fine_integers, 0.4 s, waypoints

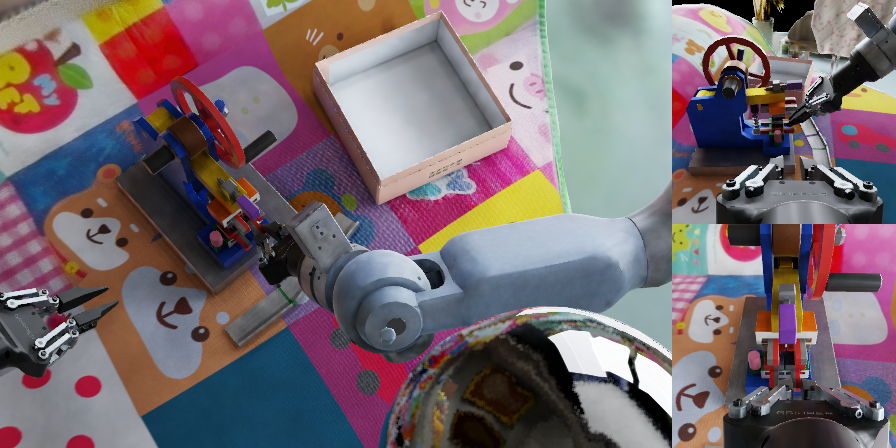R 463 7 68, 67 21 -71, 31 -95 0, 10. L 415 197 170, 24 -82 -53, -96 -28 0, 19. Camera 33 93 1113, 35 -15 -92, -40 -92 0
46329,713,6765,-27663,-4372,-11450,998,41507,19710,17011,18610,-14008,10356,1887

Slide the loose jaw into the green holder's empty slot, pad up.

46314,713,6827,-27655,-4368,-11483,2498,41503,19685,17028,18598,-14024,10359,1914
